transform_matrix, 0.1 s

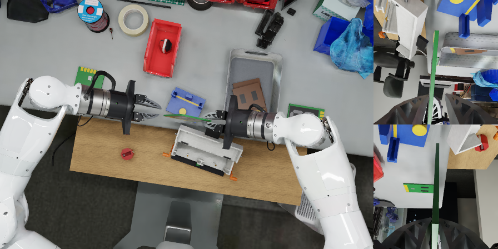R 486 -17 197, 0 84 -54, -100 1 1, 4. L 491 114 206, 2 -87 -50, 100 5 -6, 15. Camera 419 25 1004, 6 1 -100, 15 -99 0
right matrix: -0.016 -1.000 0.002 0.486 -0.538 0.010 0.843 -0.017 -0.843 0.013 -0.538 0.197; gripper: 0.004
left matrix: -0.080 0.997 0.016 0.491 0.493 0.054 -0.868 0.114 -0.866 -0.062 -0.496 0.206; gripper: 0.015

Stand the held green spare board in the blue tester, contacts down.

right matrix: -0.091 -0.992 0.090 0.504 -0.700 0.128 0.703 -0.037 -0.708 0.000 -0.706 0.211; gripper: 0.000
left matrix: -0.357 0.932 0.066 0.490 0.430 0.227 -0.874 0.112 -0.829 -0.284 -0.482 0.187; gripper: 0.000
